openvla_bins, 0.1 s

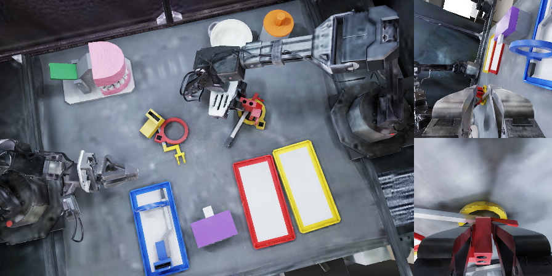R 95 -90 899, 47 33 82, 30 -93 20, 17. L -172 84 773, 99 13 11, -16 50 85, 13. Camera 887, -1 -24 -97

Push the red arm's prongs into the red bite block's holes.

128 126 120 128 128 128 0 128 128 128 128 128 128 57
